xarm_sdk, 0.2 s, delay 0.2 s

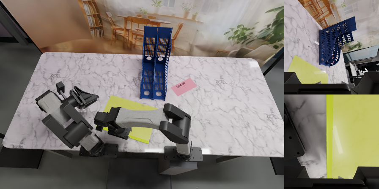R 81 65 60, 9 -1 -100, 96 -25 9, 32. L 218 240 180, 71 -67 -22, -10 -41 91, 47. Camera -150 -1 894, 49 1 -87, 4 -100 1
right.set_servo_cartesian([80.9, 64.9, 59.6, 174.6, -1.0, 75.3])
right.set_gripper_position(364)
left.set_servo_cartesian([218.5, 239.8, 179.8, 103.7, -20.7, 41.7])
left.set_gripper_position(534)

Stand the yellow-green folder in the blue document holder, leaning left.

right.set_servo_cartesian([73.3, 64.1, 51.2, 175.9, 1.3, 74.8])
right.set_gripper_position(361)
left.set_servo_cartesian([218.4, 239.8, 180.2, 103.8, -20.9, 41.7])
left.set_gripper_position(526)
